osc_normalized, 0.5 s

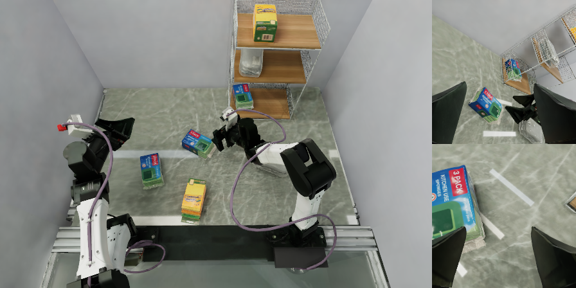R 408 -30 90, 67 64 -38, 69 -72 -1, 83. L 295 295 312, 99 -15 -2, -8 -67 73, 85. Camera -170 0 974, 51 -1 -86, 0 -100 1

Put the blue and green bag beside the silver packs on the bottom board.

[-0.125, 0.131, 0.002, 0.019, 0.008, 0.223, -0.99, 0.000, 0.000, 0.000, 0.000, 0.000, 0.000, -1.00]
